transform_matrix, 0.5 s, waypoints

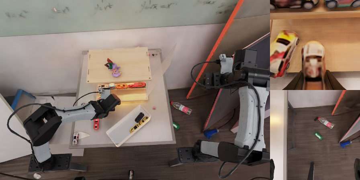R 275 -433 321, 48 0 -88, -1 -100 0, 98. L 325 99 38, 65 1 -76, 1 -100 -1, 26. Camera -93 -42 956, 47 -3 -88, -5 -100 1
right matrix: 0.879 -0.011 0.476 0.275 -0.010 -1.000 -0.004 -0.433 0.476 -0.001 -0.879 0.321; gripper: 0.098
left matrix: 0.762 0.010 0.647 0.325 0.000 -1.000 0.015 0.099 0.647 -0.011 -0.762 0.038; gripper: 0.026

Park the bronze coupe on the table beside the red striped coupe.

right matrix: 0.879 -0.011 0.476 0.275 -0.010 -1.000 -0.004 -0.433 0.476 -0.002 -0.879 0.321
left matrix: 0.776 -0.037 0.629 0.215 -0.035 -0.999 -0.015 0.186 0.629 -0.010 -0.777 0.054; gripper: 0.016
